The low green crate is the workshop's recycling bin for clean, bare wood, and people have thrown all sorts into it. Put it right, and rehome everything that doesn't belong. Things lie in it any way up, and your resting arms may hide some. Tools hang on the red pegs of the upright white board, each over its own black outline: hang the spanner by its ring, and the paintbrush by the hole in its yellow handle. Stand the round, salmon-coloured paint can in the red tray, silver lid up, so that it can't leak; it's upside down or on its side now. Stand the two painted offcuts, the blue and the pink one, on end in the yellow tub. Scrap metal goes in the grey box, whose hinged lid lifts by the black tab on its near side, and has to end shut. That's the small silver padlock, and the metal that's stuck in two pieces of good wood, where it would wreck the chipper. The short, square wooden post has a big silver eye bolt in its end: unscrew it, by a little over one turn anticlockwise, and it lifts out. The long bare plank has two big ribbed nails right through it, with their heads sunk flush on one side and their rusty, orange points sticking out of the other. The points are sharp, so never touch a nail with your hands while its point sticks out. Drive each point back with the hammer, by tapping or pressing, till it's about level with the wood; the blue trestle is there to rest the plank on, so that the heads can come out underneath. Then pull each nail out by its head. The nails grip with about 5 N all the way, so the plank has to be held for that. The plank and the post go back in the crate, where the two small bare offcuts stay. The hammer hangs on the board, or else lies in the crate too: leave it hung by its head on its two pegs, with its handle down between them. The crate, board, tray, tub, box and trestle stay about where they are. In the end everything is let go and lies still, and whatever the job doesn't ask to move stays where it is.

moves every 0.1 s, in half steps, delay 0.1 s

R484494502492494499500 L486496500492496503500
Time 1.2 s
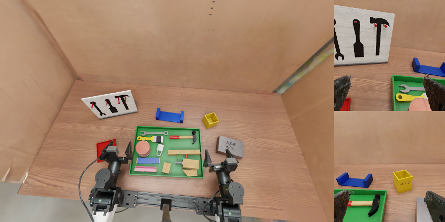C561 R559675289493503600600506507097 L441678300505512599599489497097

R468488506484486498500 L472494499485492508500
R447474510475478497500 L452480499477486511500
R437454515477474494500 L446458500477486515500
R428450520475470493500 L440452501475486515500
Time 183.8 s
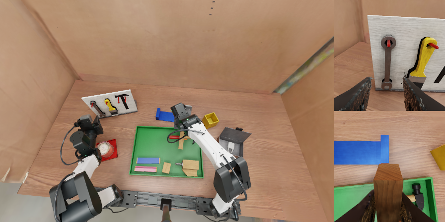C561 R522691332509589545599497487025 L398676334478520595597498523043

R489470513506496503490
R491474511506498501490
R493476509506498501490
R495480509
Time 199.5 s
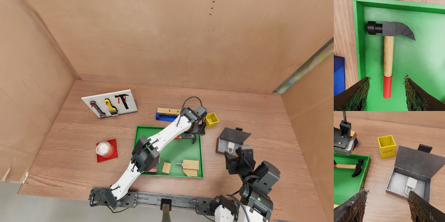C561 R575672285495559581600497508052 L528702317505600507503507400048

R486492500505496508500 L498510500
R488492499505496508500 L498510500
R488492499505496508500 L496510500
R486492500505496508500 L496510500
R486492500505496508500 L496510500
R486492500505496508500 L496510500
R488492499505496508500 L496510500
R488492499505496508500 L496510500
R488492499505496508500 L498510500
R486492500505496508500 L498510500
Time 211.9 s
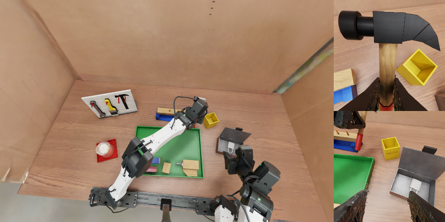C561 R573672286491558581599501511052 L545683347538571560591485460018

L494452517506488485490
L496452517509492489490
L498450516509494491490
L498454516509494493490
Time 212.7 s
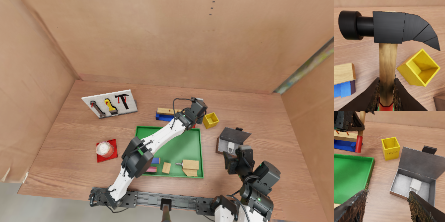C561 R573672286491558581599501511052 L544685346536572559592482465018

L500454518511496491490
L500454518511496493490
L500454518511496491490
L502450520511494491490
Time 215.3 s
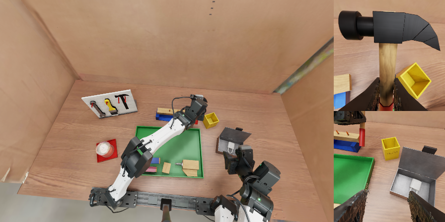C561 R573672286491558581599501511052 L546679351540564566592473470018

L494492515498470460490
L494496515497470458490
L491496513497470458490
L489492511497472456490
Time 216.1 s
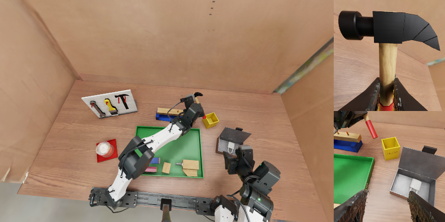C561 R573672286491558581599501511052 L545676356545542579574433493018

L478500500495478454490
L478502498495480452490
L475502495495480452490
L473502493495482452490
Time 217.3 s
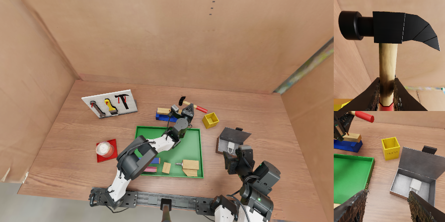C561 R573672286491558581599501511052 L533673354541503591503400502018

L493558493494500497490
L499568494492502503490
L502576496491502507490
L504582496489504511490
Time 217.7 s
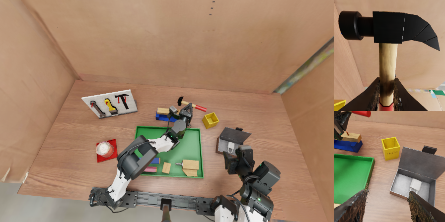C561 R573672286491558581599501511052 L531673354540498592494400501018

L504578496491504511490
L501572494491504513490
L499572490490504515490
L499566490491504513490
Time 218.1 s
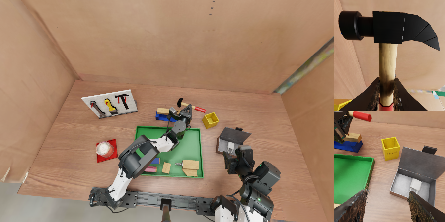C561 R573672286491558581599501511052 L531676353540500592495400503018

L501560492491504513490
L501554494493504511490
L503552494493504511490
L503552494493504511490
L504552496493504511490
L504552496493504511490
L503552494493504511490
L503552494493504511490
L503552494493504511490
L503552494493504511490
L503552494493504511490
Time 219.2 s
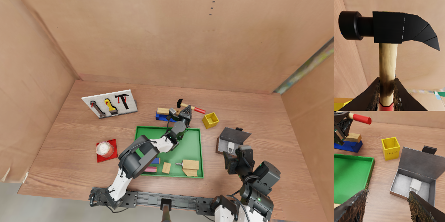C561 R573672286491558581599501511052 L530678353540502592496400504018

L504548496493504511490
L504536498495502509490
L504518498
L504506498
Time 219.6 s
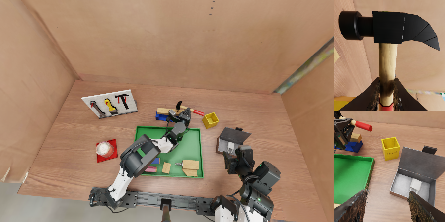C561 R573672286491558581599501511052 L530683353540506591499400507018

L504504498
L504504498
L504506498
L504506500
L504504498
L504504498
L504504498
L504504498
L504504498
L510504497502502502490
L516504496504502502490
L520502496506502499490
L514500500508498497490
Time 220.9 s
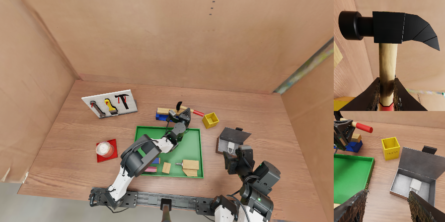C561 R573672286491558581599501511052 L530685353540507591501400507018

L514496500509496495490
L516492500509496495490
L516492500508496495490
L516488502508496495490
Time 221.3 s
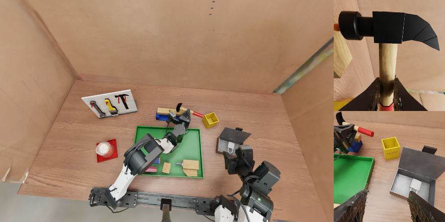C561 R573672286491558581599501511052 L530688353539505592501400505018

L516492502506498495490
L516498502506498495490
L516504500
L514508498
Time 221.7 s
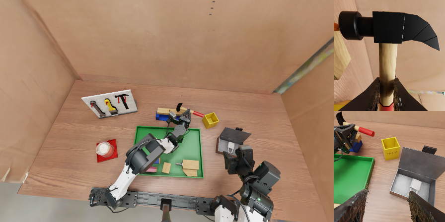C561 R573672286491558581599501511052 L531688353538502592500400502018

L514512498
L514514496
L514508498
L514504498
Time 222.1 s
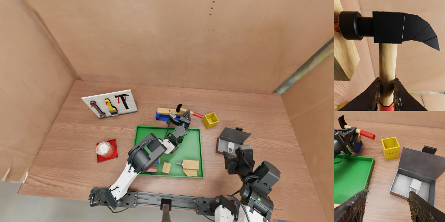C561 R573672286491558581599501511052 L531692353538503593501400503018

L516504498
L516500498
L516506498
L514512498
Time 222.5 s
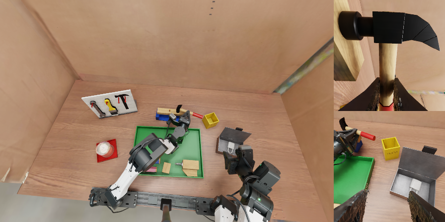C561 R573672286491558581599501511052 L531693353538502593501400502018

L514516496
L514522496
L514528496
L514530496
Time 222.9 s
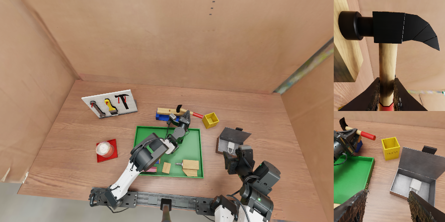C561 R573672286491558581599501511052 L531693353537499593499400500018

L513534494494502501490
L511540495492502503490
L506540495492502501490
L500542498490500501490
L500542498490500501490
L500542496490500501490
L502542496490500501490
L502542496490500501490
L500542496490500501490
L500542496490500501490
L500542496490500501490
L500542496490500501490
L500544496490500501490
L502506496492500501490
L504468496494500499490
L496432498
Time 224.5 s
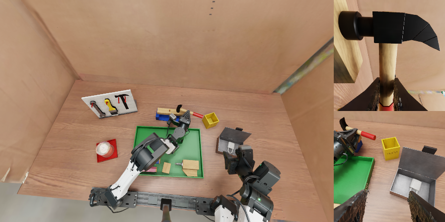C561 R573672286491558581599501511052 L531693354537500593500400500018

L490398499
L472380499503502492490
L460360502511502487490
L442360506516502482490
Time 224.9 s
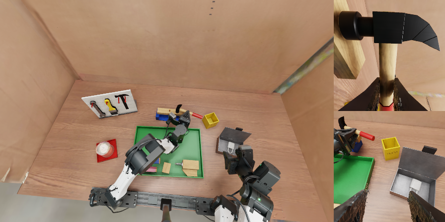C561 R573672286491558581599501511052 L529691353537510592506401509018

L435376509520502482490
L452402505518504484490
L474436501515504488490
L492450497513506491490
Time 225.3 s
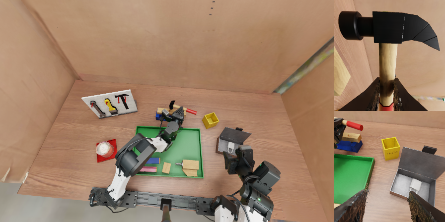C561 R573672286491558581599501511052 L519685355536507593502400507018

L496454496511504491490
L494464501509504493490
L492466503509502493490
L494470503509502495490
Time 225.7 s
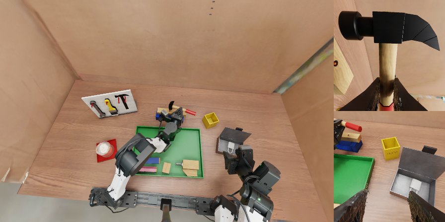C561 R573672286491558581599501511052 L518685354537506593501400506018

L496476502509502495490
L498484502508502497490
L498488502506502497490
L498482500506500497490
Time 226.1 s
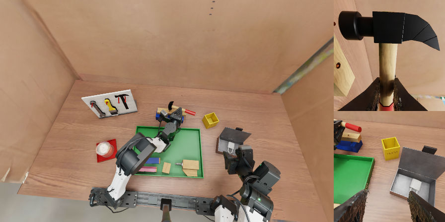C561 R573672286491558581599501511052 L518687354537506593501400506018

L500476500506500497490
L500470502508500497490
L500468502508500497490
L500468502508500497490
L500468502508500495490
L500468502508500497490
L500468502508500497490
L500468502508500497490
L500468502508500495490
L500468502508500497490
L500468502508500497490
L500468502508500497490
L500470502508500497490
L500468502508500497490
L500470502508500497490
L500470502508500497490
L500470502508500497490
L500470502508500497490
L500472502508500497490
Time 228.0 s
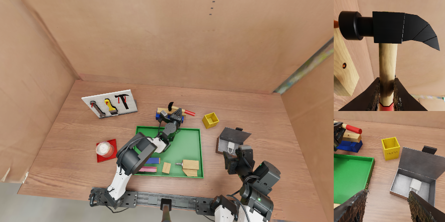C561 R573672286491558581599501511052 L518688354537506593501400506018

L500476502506500497490
L500476502
L500478502
L500478502
L500478502
L500478502
L500478502
L500478502
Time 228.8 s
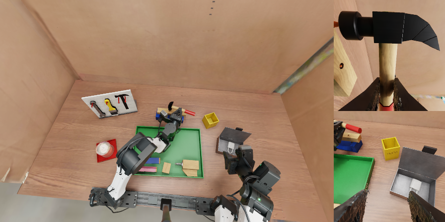C561 R573672286491558581599501511052 L518687354537505593500400505018

L500480502
L500480502
L498486502
L496492504506498497490
L497494506506498497490
L496508504
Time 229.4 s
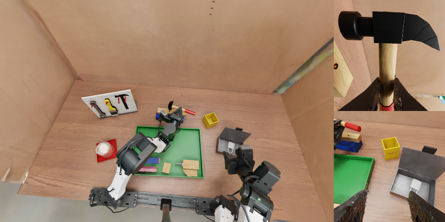C561 R573672286491558581599501511052 L518685354537502593499400503018

L496522504
L496530504
L496532504
L496534504
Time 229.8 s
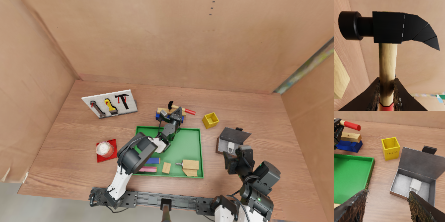C561 R573672286491558581599501511052 L517685354537500593498400501018

L496532502
L496534502
L496532502
L496532502
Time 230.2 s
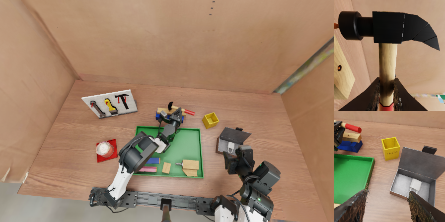C561 R573672286491558581599501511052 L517687354536500593498400501018

L498534502
L498536502
L498540504
L500544504
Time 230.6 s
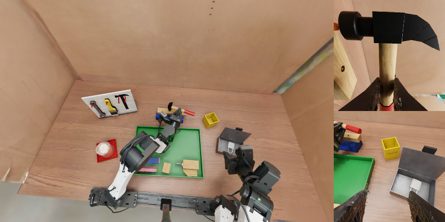C561 R573672286491558581599501511052 L517688354536498593497400499018

L500546504494498503490
L500548504494498503490
L500538504
L500532504
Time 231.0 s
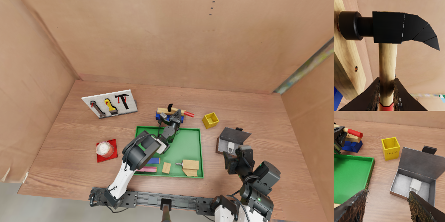C561 R573672286491558581599501511052 L517692354536500593499400500018

L501532506
L503534506
L501538506
L500544504494500503490
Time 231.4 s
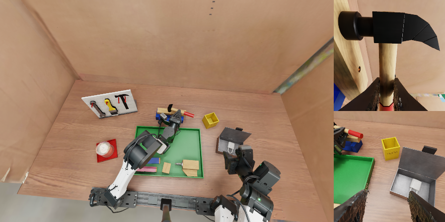C561 R573672286491558581599501511052 L517693354536498593498400499018

L500550504492500505490
L500544502492500503490
L502540500492500503490
L502540500490500503490
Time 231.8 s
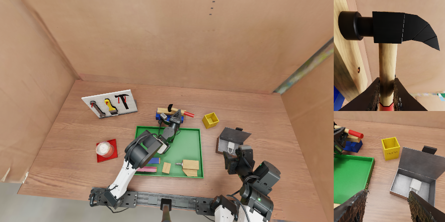C561 R573672286491558581599501511052 L517693355536497593498400497018

L500542500490500503490
L500540500490500503490
L500540500490500503490
L500540500490500503490
L502540500490500503490
L500540500490500503490
L500540500490500503490
L500540500490500503490
L500540500490500503490
L500540500490500503490
L502538500490500503490
L500538500492500503490
L500538498492500503490
L500538496490500503490
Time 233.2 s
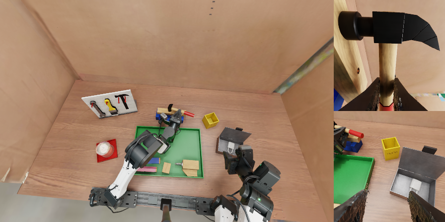C561 R573672286491558581599501511052 L517693355536496593498400497018

L498538496490502503490
L498536496490502503490
L497506494490502503490
L497474492492502501490
L491436491494500501490
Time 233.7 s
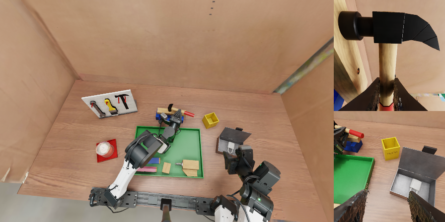C561 R573672286491558581599501511052 L518693355536498593499400498018

L487404489498500500490
L466388488506496503490
L448372488517494506490
L426386486524490515490
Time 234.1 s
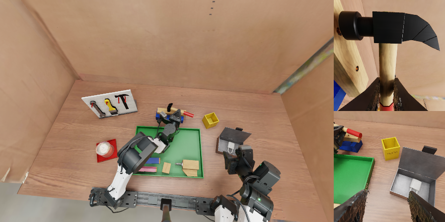C561 R573672286491558581599501511052 L515690354535508593506400507018

L412414486527488527490
L428438486523490526490
L430446484523490530490
L425442480524490534490
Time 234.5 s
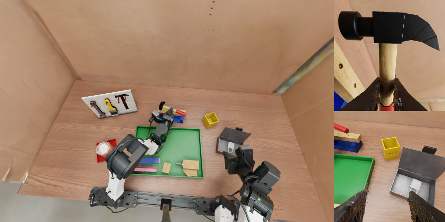C561 R573672286491558581599501511052 L503684352529507595518402502018

L434436483523490528490
L430434484526490531490
L425436480526490535490
L438442483523492530490
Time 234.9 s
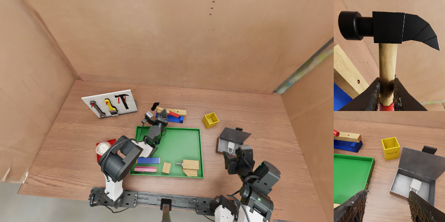C561 R573672286491558581599501511052 L492684350523507597534406499018

L436444485522490534490
L434448483523490540490
L421448481521488548490
L418446483522486550490
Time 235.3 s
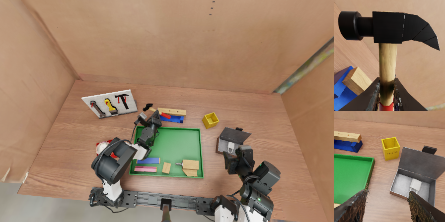C561 R573672286491558581599501511052 L481683348516507599551414498018

L422446485522488552490
L424450486520488552490
L428456486518488554490
L430456486516488555490
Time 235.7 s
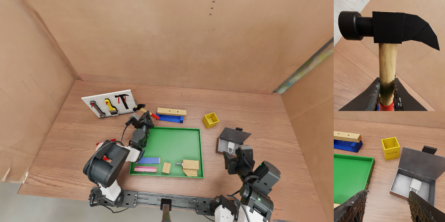C561 R573672286491558581599501511052 L468683346506507600572430501018

L432456485516488555490
L434454483514488555490
L436456483512488555490
L436456483512488557490
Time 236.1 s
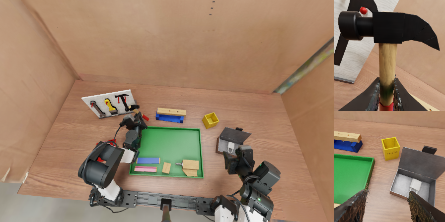C561 R573672286491558581599501511052 L456683345496507600588452507018

L436458483510488557490
L437460481508488555490
L442460484508490553490
L449460490507492547490
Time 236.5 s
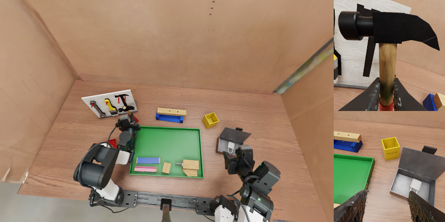C561 R573672286491558581599501511052 L445684343486507599596478515018

L469460493508496535490
L485462506509500525490
L492462515510502517490
L490462521511502511490
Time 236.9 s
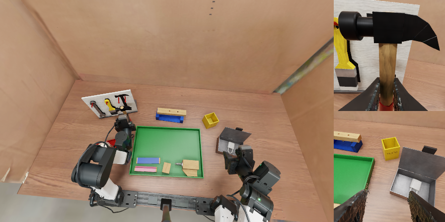C561 R573672286491558581599501511052 L439684343482506598598495518018

L493462527511502509490
L500466520511504505490
L502468520510504503490
L500470520510502503490
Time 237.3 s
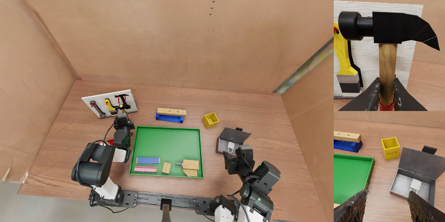C561 R573672286491558581599501511052 L438684346482505598598499518018

L497470525510502503490
L496470523510500503490
L500468516510502501490
L503470512510502501490
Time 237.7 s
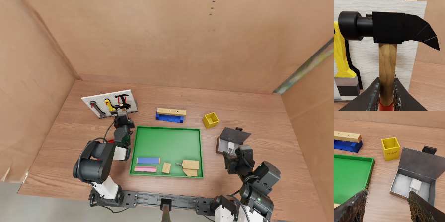C561 R573672286491558581599501511052 L437685348481505598598499519018

L503468510510502501490
L503466510510502501490
L503464508510502501490
L503464508512502501490
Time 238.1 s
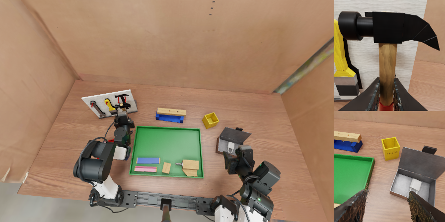C561 R573672286491558581599501511052 L437685348481506598598500519018

L503460508512502501490
L503460508512502501490
L503460508512502501490
L503460508512502501490
L503460508512502501490
L503460508512502501490
L503460508512502501490
L503464506512502501490
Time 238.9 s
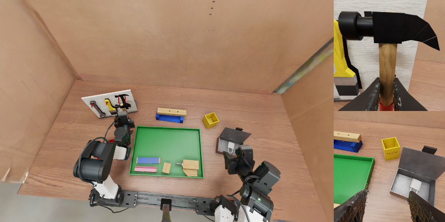C561 R573672286491558581599501511052 L437685349482506598598500518018

L500468504510502499490
L500472502508500499490
L500474502508500499490
L500474500508500499490
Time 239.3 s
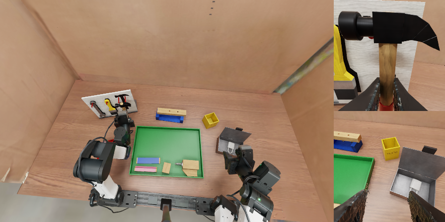C561 R573672286491558581599501511052 L437684349482505598598500518018

L500476500508500499490
L500476500508500499490
L500476500508500499490
L500476500508500499490
L500476500508500499490
L500480500
L500486500
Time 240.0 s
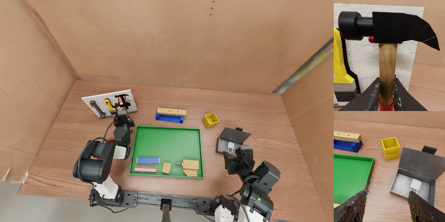C561 R573672286491558581599501511052 L437682349482503598598499518018

L500492500
hold
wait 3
L497508506496498500490
L494516515492496499490
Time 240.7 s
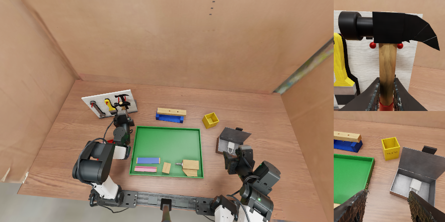C561 R573672286491558581599501511052 L437681349482501598598499518018

L492516523492496499490
L491514525496496498490
L489514529
L491526531494498499490
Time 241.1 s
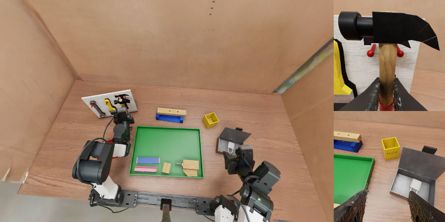C561 R573672286491558581599501511052 L437679353482500598598498518018

L491538531490500499490
L493542531490500499490
L495540529492500499490
L497540525494500499490
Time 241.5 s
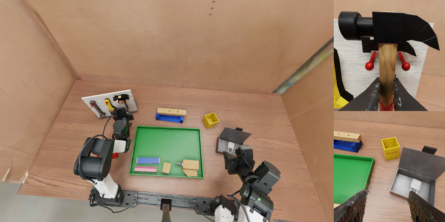C561 R573672286491558581599501511052 L435678358480499598598498520018

L498544516492500499490
L497548510494500499490
L499546506494500499490
L499548506492500499490
